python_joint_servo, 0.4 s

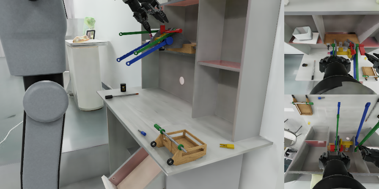R joints 67 71 -83 118 -13 -10 -70, 502 -19 453, 75 -1 -67, 1 100 -1, 37. L joints 124 40 -99 -117 -165 18 -73, 512 146 409, 56 0 -83, 0 -100 0, 8. Camera 25 -881 410, 38 88 -28, 92 -40 0
right.servo_j([1.167, 1.232, -1.455, 2.063, -0.232, -0.179, -1.227])
right.gripper.move(0.037)
left.servo_j([2.163, 0.705, -1.735, -2.044, -2.879, 0.317, -1.265])
left.gripper.move(0.008)

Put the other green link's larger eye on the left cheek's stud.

left.servo_j([2.190, 0.666, -1.707, -2.159, -2.700, 0.198, -1.235])
left.gripper.move(0.000)
